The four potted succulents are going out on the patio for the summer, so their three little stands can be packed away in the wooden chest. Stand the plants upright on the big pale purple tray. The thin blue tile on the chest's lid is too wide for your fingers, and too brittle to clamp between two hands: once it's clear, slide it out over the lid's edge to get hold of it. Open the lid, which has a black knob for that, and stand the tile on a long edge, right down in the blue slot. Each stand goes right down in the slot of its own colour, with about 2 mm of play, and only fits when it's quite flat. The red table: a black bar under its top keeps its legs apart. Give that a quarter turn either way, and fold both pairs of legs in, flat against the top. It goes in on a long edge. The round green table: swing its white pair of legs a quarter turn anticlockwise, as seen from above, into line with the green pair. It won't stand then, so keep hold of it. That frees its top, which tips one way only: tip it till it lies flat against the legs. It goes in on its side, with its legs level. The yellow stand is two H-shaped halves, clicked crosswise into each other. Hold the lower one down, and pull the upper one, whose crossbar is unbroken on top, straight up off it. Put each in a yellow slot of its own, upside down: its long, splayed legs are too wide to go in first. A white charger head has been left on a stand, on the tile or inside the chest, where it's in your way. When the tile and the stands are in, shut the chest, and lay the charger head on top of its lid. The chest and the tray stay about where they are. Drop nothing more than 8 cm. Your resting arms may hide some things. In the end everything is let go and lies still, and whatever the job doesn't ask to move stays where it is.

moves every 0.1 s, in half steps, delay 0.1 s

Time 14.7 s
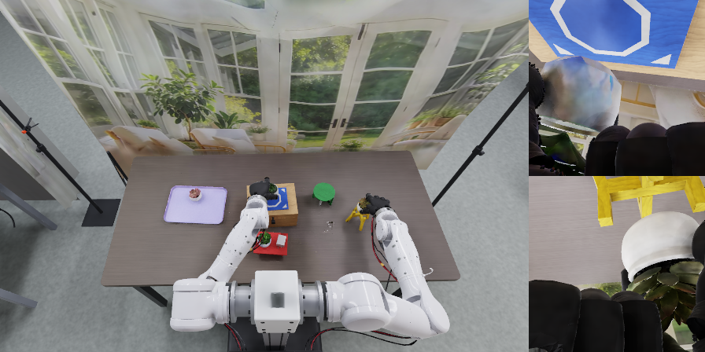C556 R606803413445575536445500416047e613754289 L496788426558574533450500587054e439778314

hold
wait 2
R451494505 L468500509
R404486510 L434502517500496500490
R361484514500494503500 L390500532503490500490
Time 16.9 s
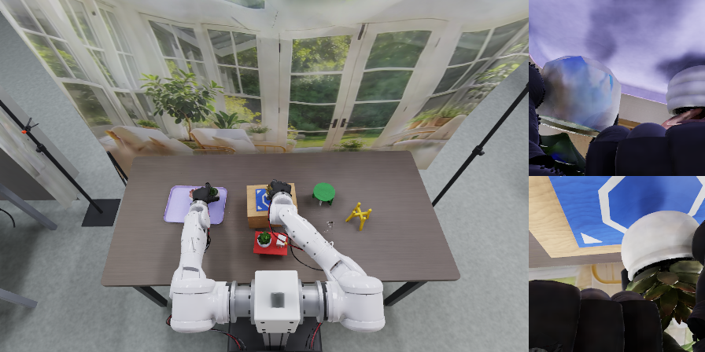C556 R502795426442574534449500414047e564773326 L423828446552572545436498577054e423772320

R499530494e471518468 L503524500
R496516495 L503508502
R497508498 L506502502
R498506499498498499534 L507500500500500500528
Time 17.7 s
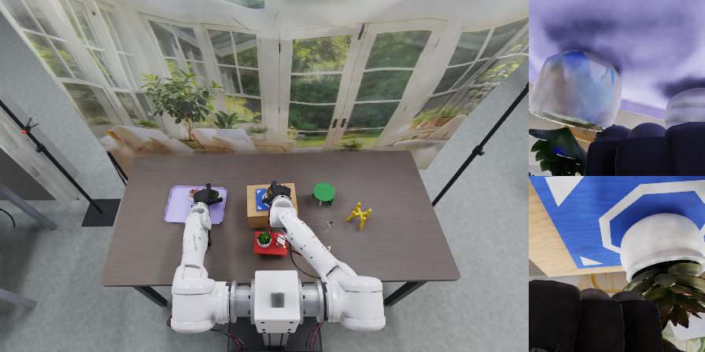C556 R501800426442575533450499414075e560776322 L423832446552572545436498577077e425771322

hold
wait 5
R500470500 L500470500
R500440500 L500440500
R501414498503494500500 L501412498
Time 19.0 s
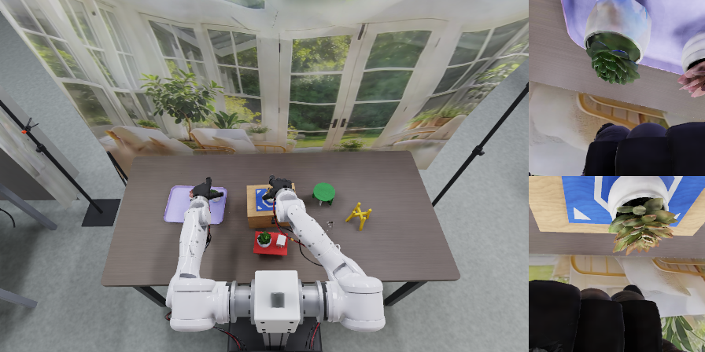C556 R502781420438576519471500404074e568773325 L428812442553573543437499578077e420774312

R551468440507430490495 L576414417502510501500
R552484442506430489495 L583442408502510501500
R551490443506430489500 L592464402500512500500
R550500445506430489500 L597486396497514500500
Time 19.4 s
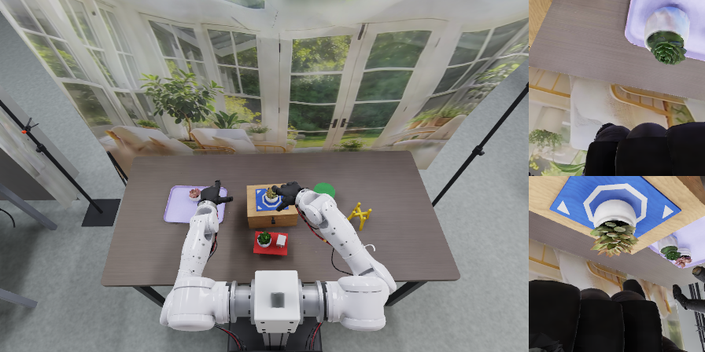C556 R509775406440579488525504403065e588768320 L444797425555573541442498581077e418776298

R548506446506430489500 L597490396500512500500
R549526449504430491496 L599500394498512499500
R547544448504430491500 L601506394498512499500e498492433
R540584450503438490500 L600512395498512499500e500490437
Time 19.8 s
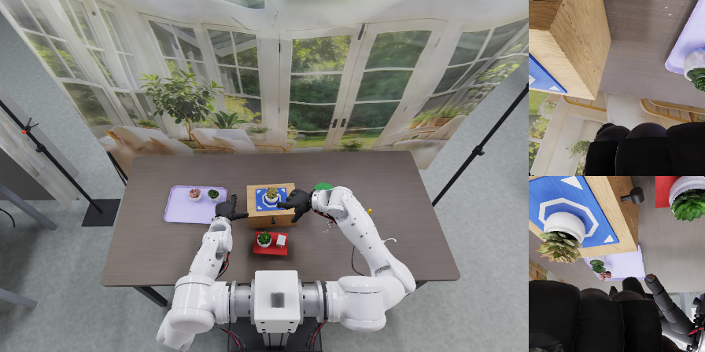C556 R517778393459584464572505430061e600760320 L462796405557574536448499585077e419776283

R534612455502444491500 L600522395497514500500
R523622460498456493500e553410543 L591534404497512500500
R534626463498460489500e543400558 L584540413497510498500
R534612468498466489500e518432549 L562538432497508498500
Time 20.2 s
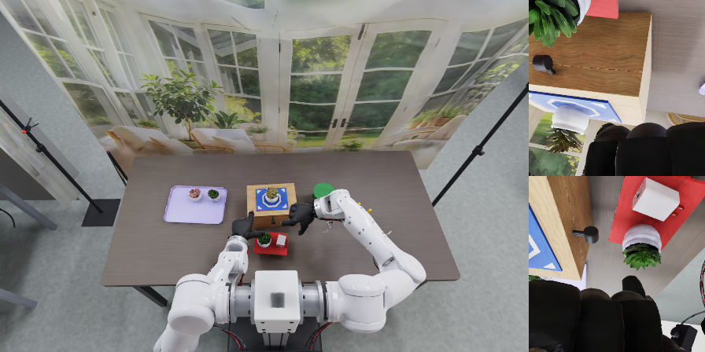C556 R521796386476586455591504459060e605752323 L480800386559574531455499589077e420774272

R531592476499474492500e501462538 L546532450498506499500
R517546491499488494500 L522518474
R504512501 L508508489
R498500503
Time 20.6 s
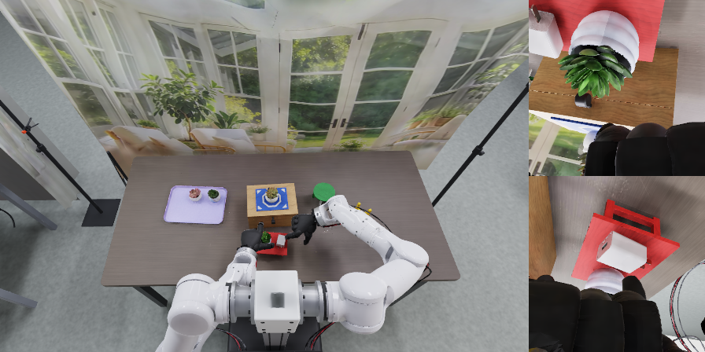C556 R525810381487586452596500473060e607744330 L488805377561574528458500591077e422773267

hold
hold
L492520511
L486540522
L487558517
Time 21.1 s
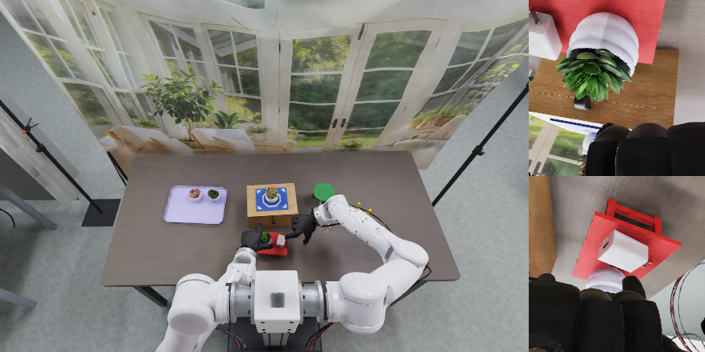C556 R525810381487587452596500473060e607744330 L488808378561574528458500591077e422773267

L493562510
L497556500
L497544500
L498522503
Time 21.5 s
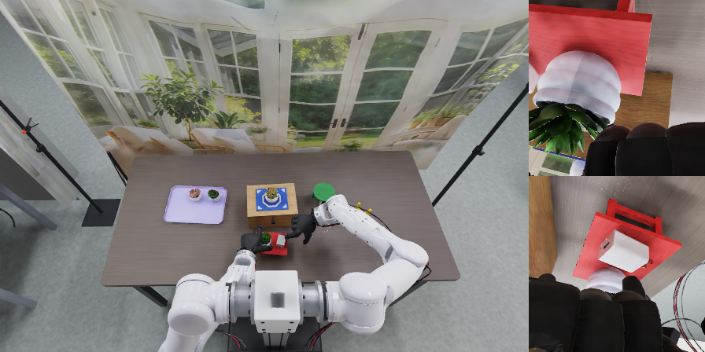C556 R525810382487587452596500473060e607744330 L487818380561574528458500591077e424774268

L498508503
L498500503500500500463
L499498502500500500463
L499498502500500500484
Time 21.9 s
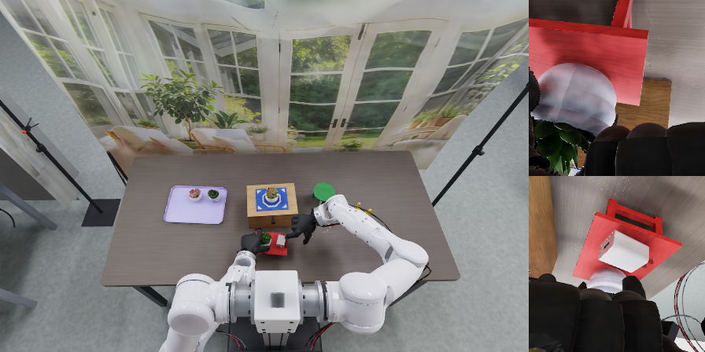C556 R525810382487587452596500473060e607744330 L487820380561574528458500591058e424774268

L499500502500500500488
L499500502500500500488
L499500502500500500488
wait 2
L500474500
L500446500
L502430501
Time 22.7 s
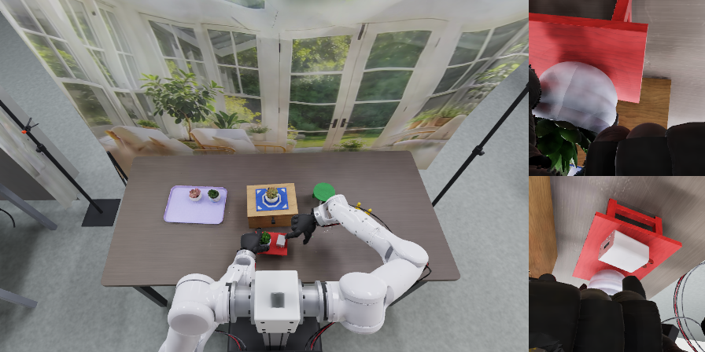C556 R525810382487587452596500473060e607744330 L486818380561575528458501591057e424774268

L502436501
L501462498
L501484498
hold
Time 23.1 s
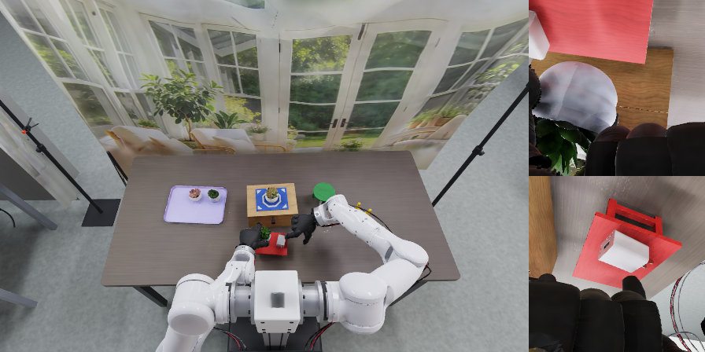C556 R525810382487587452596500473060e607744330 L486808380561574528458500591057e422773269

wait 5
L458508518500496500490
L414514537501494498490
L376516554502490501490
L369518556502488501490
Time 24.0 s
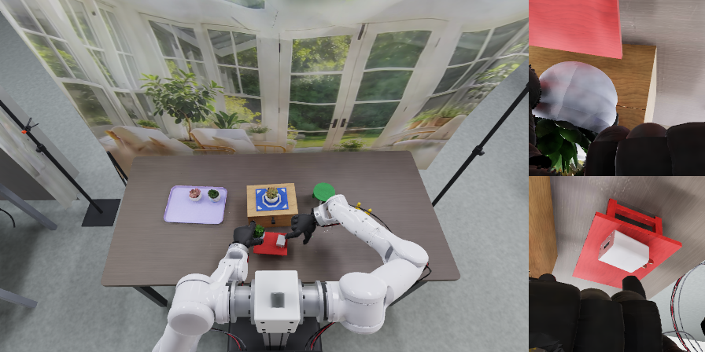C556 R525810382487587452596500473060e607744330 L477809384562573529456501590057e419772269

L368516558502488501490
L367518559502490501490
L365516561502490501490
L364516560502488501490
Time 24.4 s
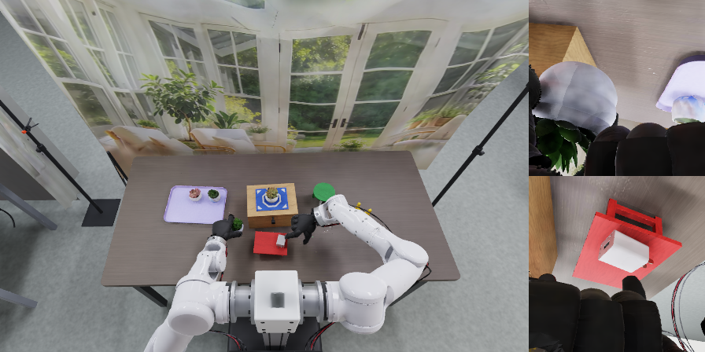C556 R525810382487587452596500473060e607744330 L453813395560573533451501587057e412770272

L365514558503488500490
L366514556503488500490
L365516558503488500490
L365516558503488500490
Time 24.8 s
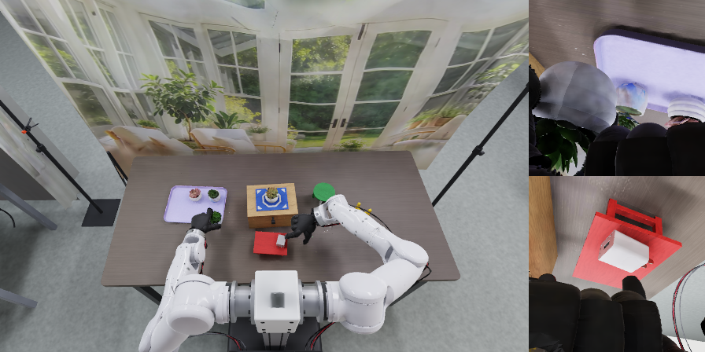C556 R525810382487587452596500473060e607744330 L428817405559572537446501584057e408769279

L365514558502488501490
L366514556500488500490
L368512558501488498490
L368514558501488498490
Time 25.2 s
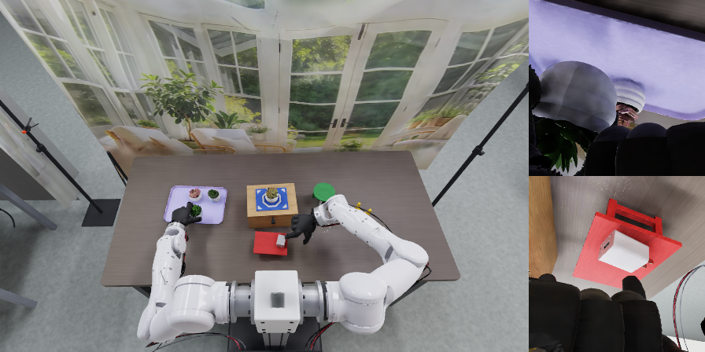C556 R525810382487587452596500473060e607744330 L403821416557571541440501580057e405768290

L396528544503490500490
L427544533503494500490
L469558514
L491554506
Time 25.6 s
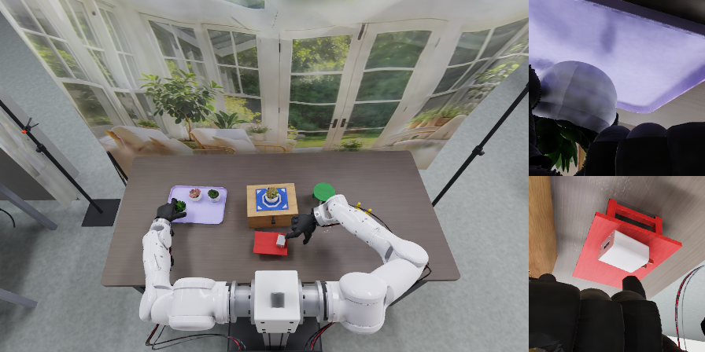C556 R525810382487587452596500473060e607744330 L384827424554571545437500577057e404767304

L502538501
L502524501
L500508503
L503502502
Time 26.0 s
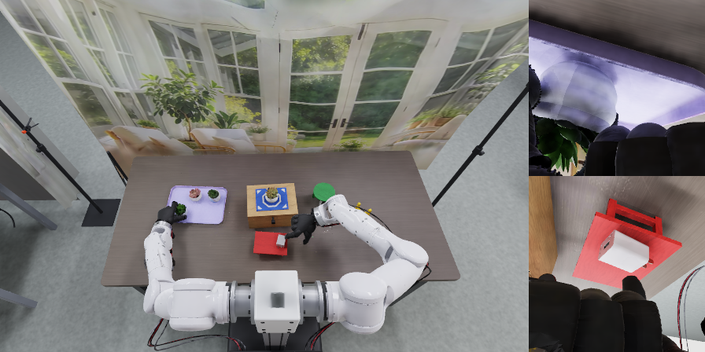C556 R525810382487587452596500473060e607744330 L384834424554571545436500577057e406767308

L503502500500500497528
L503502500500500497528
L502502501500498500518
hold
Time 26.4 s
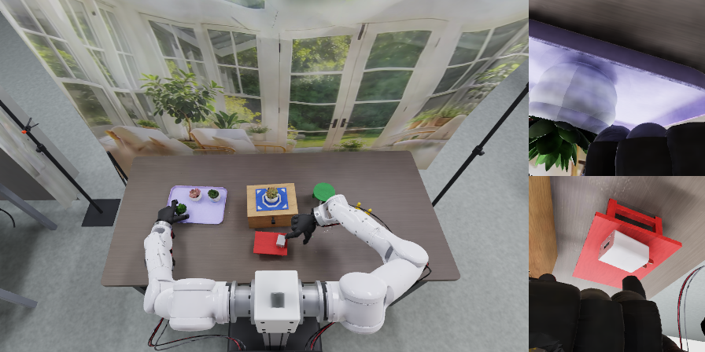C556 R525810382487587452596500473060e607744330 L384834424555571545436501577079e406767309

hold
hold
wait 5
R463500502 L500470500
R425500503 L500440500
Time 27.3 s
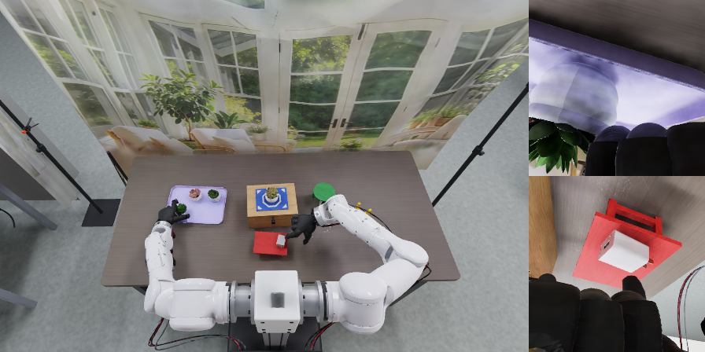C556 R524810382487587452596499472060e606744331 L384833424555571545436501577080e406767308

R412498500 L506418502
R424498500e468492541 L514414501
R459498501e485478533 L566432500502506501500
R492500501 L607446499502508501500
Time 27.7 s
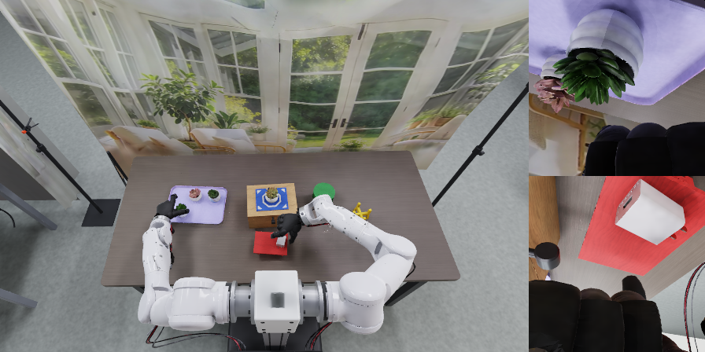C556 R509810382486586452596500473060e600746336 L388819424554571545436501576080e403767301

L634460496499508502500
L639462496499508502500
Re503478512 L641460497500508500500
Re503474515 L638460497500508500500
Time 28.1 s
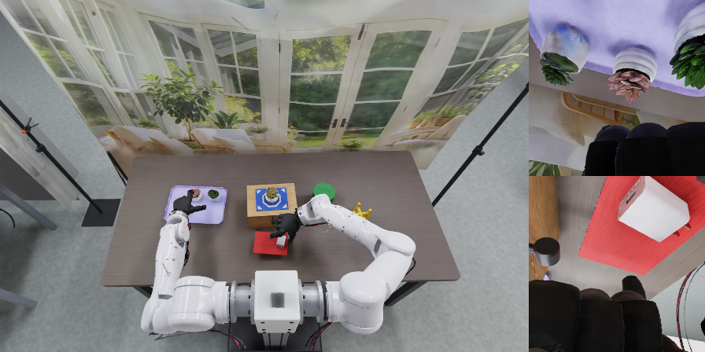C556 R508810382486587452596500473060e600744338 L411810424555572543438500579080e406770295

R506502502 L638460497500510500500
L638460497500510500500
L638458500500508500500
Re502476514 L638456500500508500500e524510531
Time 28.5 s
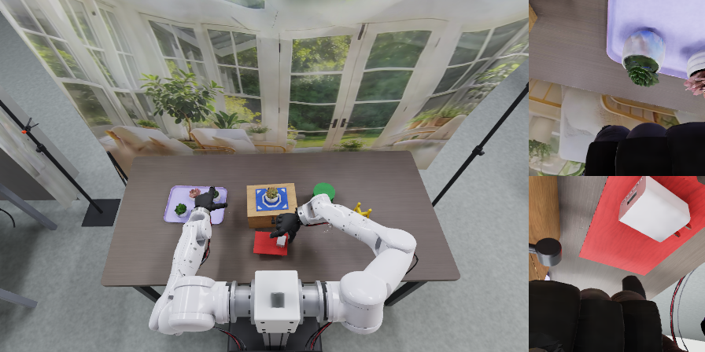C556 R509810382487587452596500473060e600741340 L437803423556573540442500581080e412773296

Re501472516 L640456498500508500500e526508538
R504500501 L638458497500510503500
L641458497500510500500
L638458500500508500500
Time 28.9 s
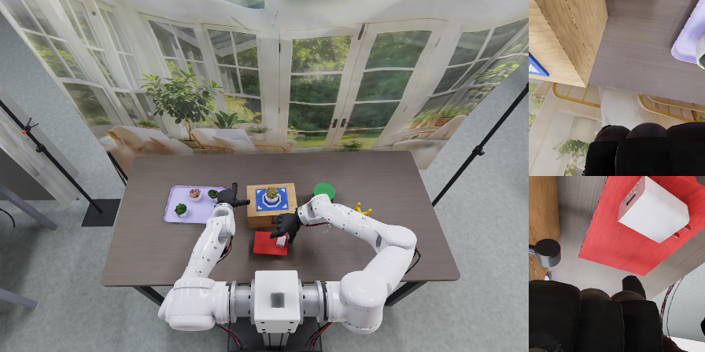C556 R509810383487587452596499473060e600738341 L464796423557574537445500584080e419775303

L630460498500508500500
Re499478512 L622462498500508500500
Re499476514 L607470499499506502500
L598472500499506502500
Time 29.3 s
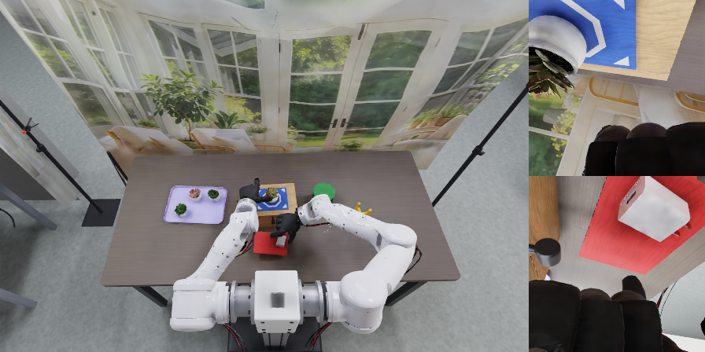C556 R509810382486587452596500473060e601737342 L488788423558574535448500586080e428776312

L556484500
L520494500
L500504500
L497504500
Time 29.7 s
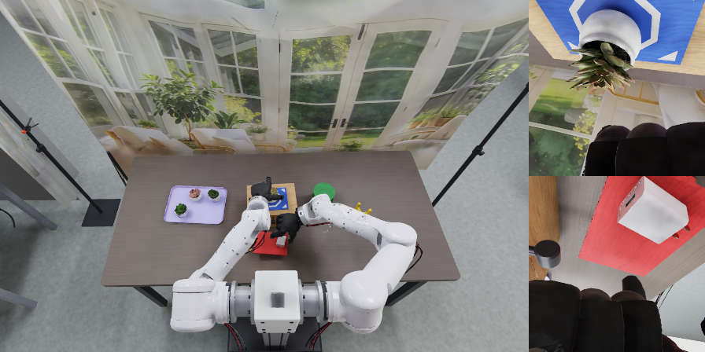C556 R509810382487587452596499473060e601736342 L498785423559574533450500587080e434776317

hold
hold
hold
hold
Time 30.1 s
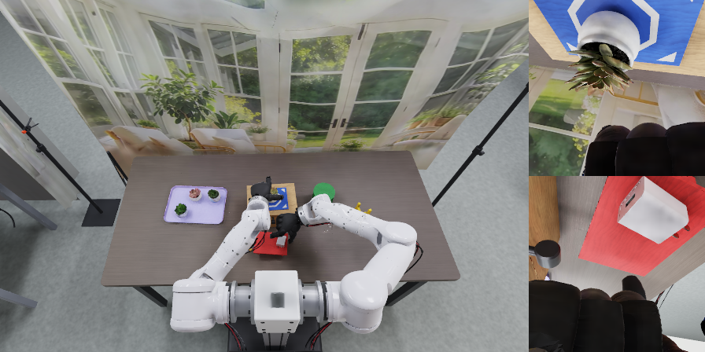C556 R509810382487587452596499473060e600735343 L498785423558574533450500587080e434776317

hold
R498528499 L493520512
R500554497 L488540526
R504564495 L487558520
R504556495 L495564506
R501532498 L501558498
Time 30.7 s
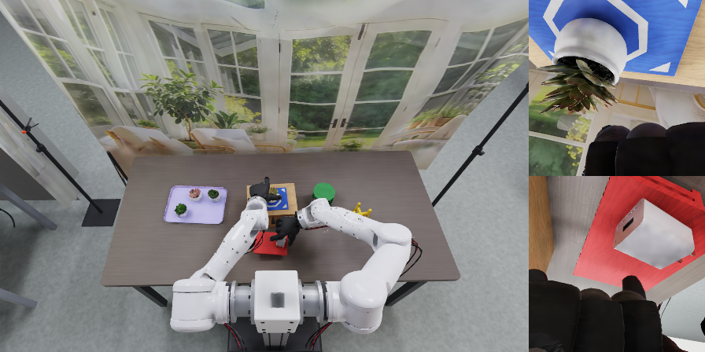C556 R509818382487587452596500473060e598738343 L496793426558574534450499587080e434776316

R503514500e493494510 L500544500
Re496490509 L500522500
R503502502 L498508499
R502500501500498500460 L500498500501500498460
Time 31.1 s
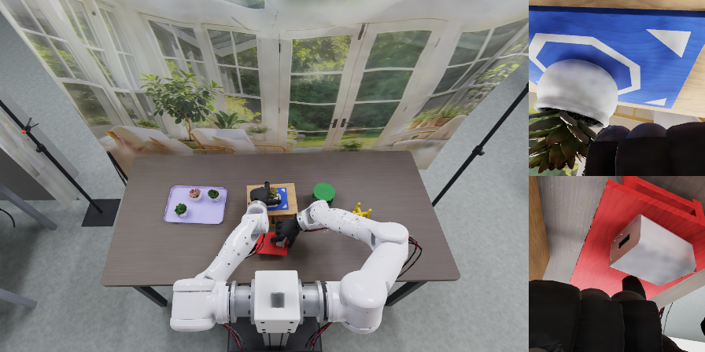C556 R509821382487587452596500473060e597739344 L496801426558575533450500587080e436777314

R502500501500498500460 L502498501501500498460
R502500501500500500485 L500498500500500500483
R502502501500500500492 L500500500500500500495
R502500501500500500492 L500500500500500500495
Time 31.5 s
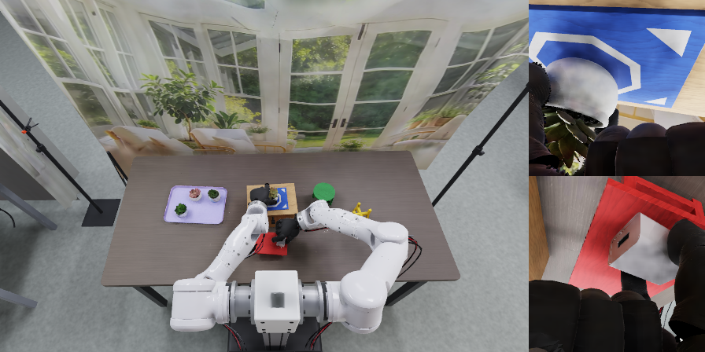C556 R509821382487586452596500474031e597738344 L496800426558574533450500587049e436777314

R502500501500500500492 L500500500500500500495
L500500500500500500505
hold
R500478500 L500472500
R500456500 L500446500
R499446502 L502428504
R499448502 L502430504
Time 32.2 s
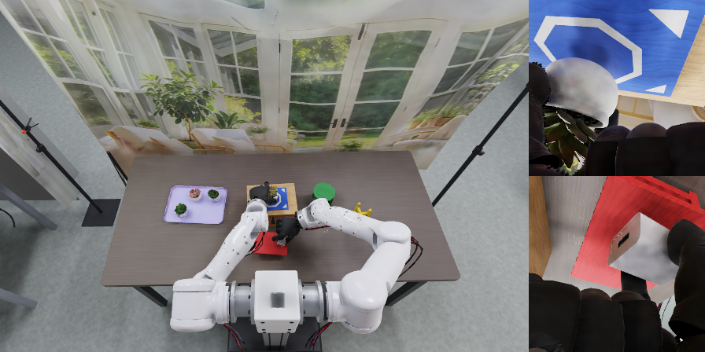C556 R509817382487586451596500473031e598736344 L496795426558575532450501587049e435777315

R500470500 L502458501
R497486500 L502482501
hold
hold
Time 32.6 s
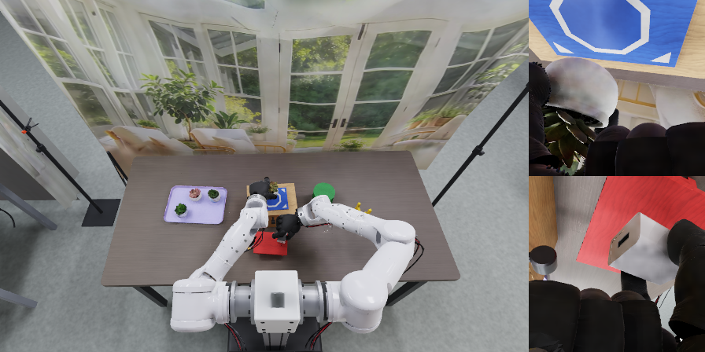C556 R509812382487587452596500474031e599734344 L496788426558574533450500587049e434776318

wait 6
R467500500498504499490 L466506499
R432502501498508499490 L430514499500498500500
R388500498500510500490 L389524501
R369500493497512500490 L372528500500494500500
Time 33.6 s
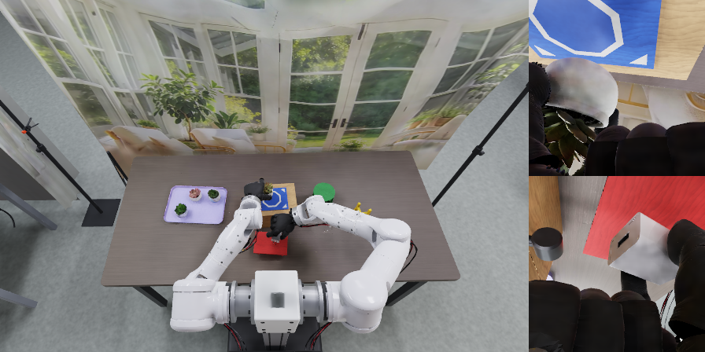C556 R500812383485587452595499469031e595736346 L488790426558574533451500587049e429776314

R359500493497512500490 L360532499500492500500
R361502497497512500490 L361534497500492500500
R362508496496512499490 L361538497500492500500
R362514496496514499490 L363542498498490499500
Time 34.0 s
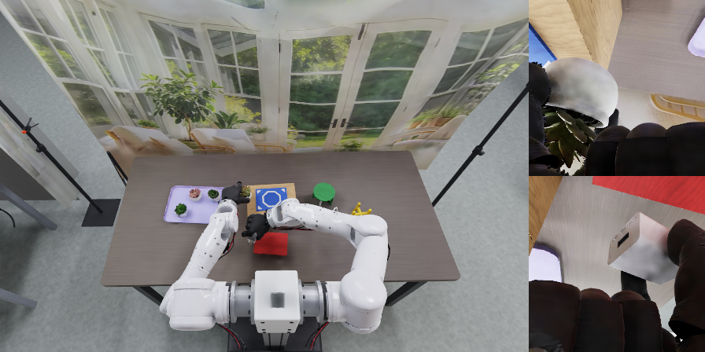C556 R474812383481586452591498460031e579741352 L462796425558574535448500585049e417774305

R370540496497512500490e383550499 L362548496497490500500
R380564496498512499490e378554485 L362550496499490502500
R416578494496510499490 L364554494499490502500
R449576494497506500490 L365556495498490499500
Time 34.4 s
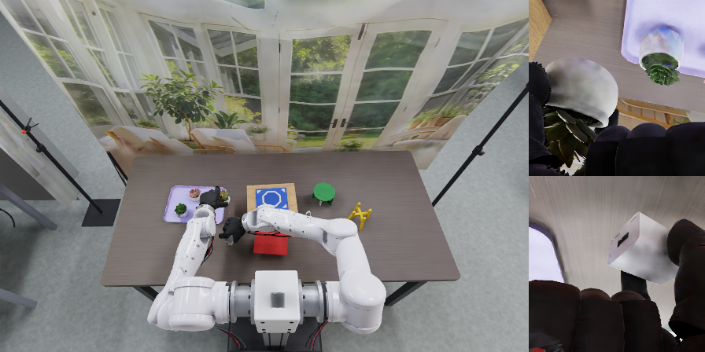C556 R449820383477585453588497452031e558749353 L437805425556574537444501583049e410772298

R484572498 L372566493498488499500
R496564495 L376574491497486500500
R500544497 L419584491497488500500
R500528497 L456584494497492500500
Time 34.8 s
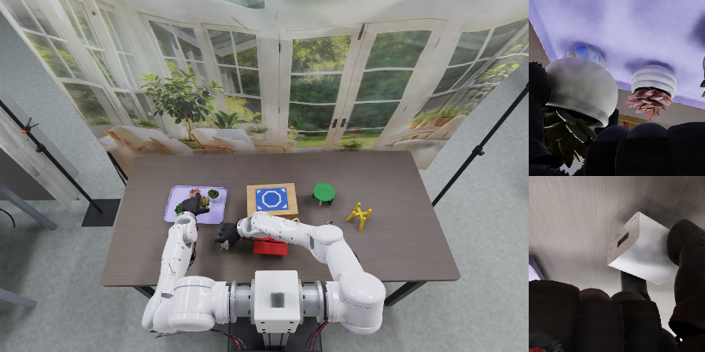C556 R445832383476585453586497450031e548754349 L413818424553574541438501579049e407770296

R500512497 L490572497
R500506497 L500560497
R500504497500498500527 L500540500
R500502497500498500527 L503526500
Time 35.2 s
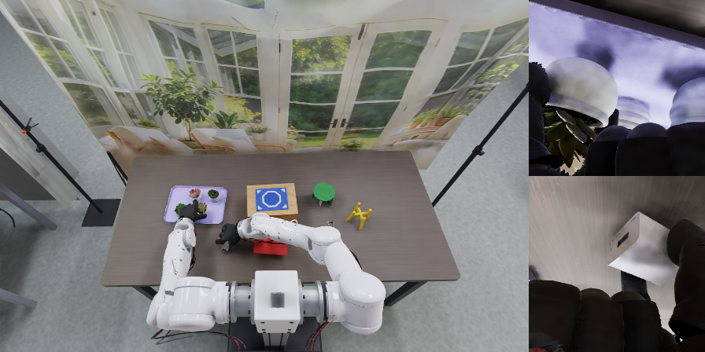C556 R446834383476585452586496450033e546754349 L410830423552575541436502577049e409771299

R500502497500500500517 L502510501
L503504500
L502502501501500498533
L502502501501500498533
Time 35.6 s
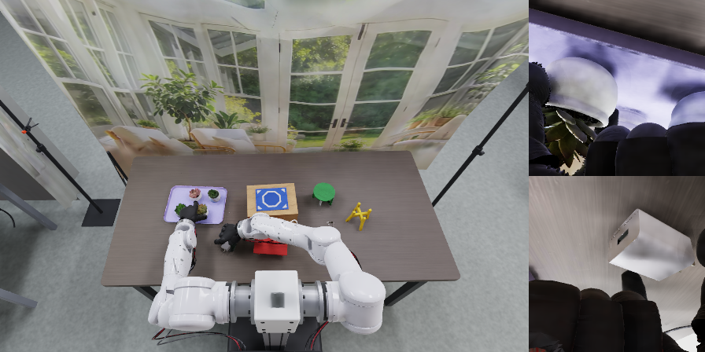C556 R445834383476585452587496450051e546754349 L410832423552575541436502577055e410772300

L501502498501498498518
hold
hold
hold
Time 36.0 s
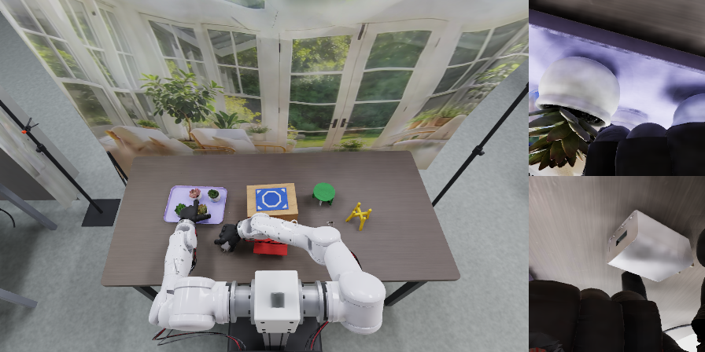C556 R445835383476585452587496450051e546754349 L410833423552574542436502577077e410772299

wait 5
R500472500 L500474500
R500444500 L500448500
R508410516503500500500 L498426503
R521394526 L498422503
